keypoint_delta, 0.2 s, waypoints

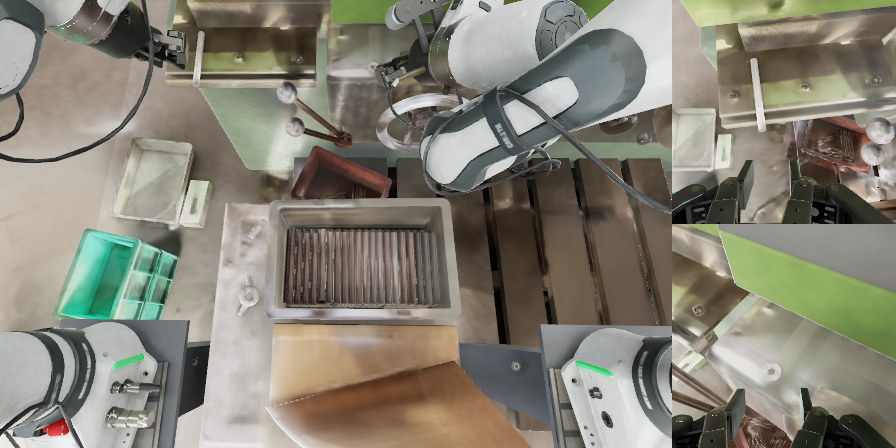R 95 548 470, -35 75 57, 85 0 52, 50. L -274 462 409, 5 92 39, 99 0 -13, 34. Camera 723, -2 96 29, 100 2 0

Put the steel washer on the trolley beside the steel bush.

R494501500503499501494498499 L500500500496500501505500500
